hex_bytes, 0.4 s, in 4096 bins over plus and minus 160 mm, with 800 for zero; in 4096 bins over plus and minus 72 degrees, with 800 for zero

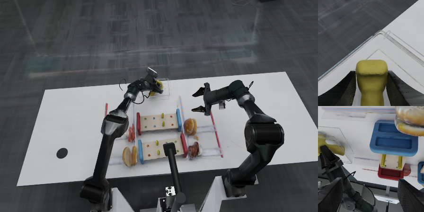R 159 808 525, -69 70 19, -8 18 -98, 70. L -34 939 747, 49 65 58, 77 -1 -64, 37. Camera 1001, -2 85 53, 100 3 0

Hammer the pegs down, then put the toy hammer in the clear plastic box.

8008008008008008004707F3805807800800800FFF
